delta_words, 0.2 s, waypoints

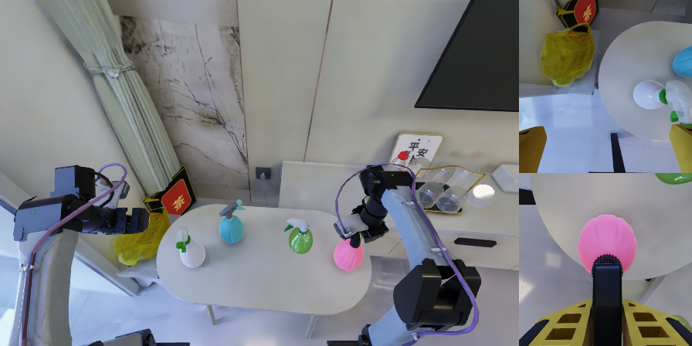R 306 674 353, 0 100 -3, -30 3 95, 16. L -371 556 335, -2 88 47, 100 1 3, 93. Camera 867, -1 74 67, 100 1 0

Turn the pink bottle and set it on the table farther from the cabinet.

R right 5 away 2 tipaway 1 close 16 L right 0
